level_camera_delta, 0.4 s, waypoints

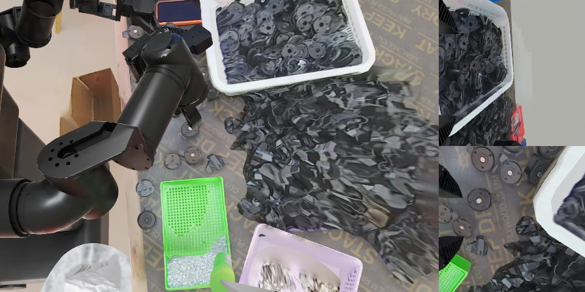R -75 956 436, 22 96 -16, 66 -27 -70, 49. L -55 862 642, 96 26 -7, -7 0 -100, 94. Camera 1071, 0 93 36, 100 0 0

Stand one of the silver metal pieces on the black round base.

done
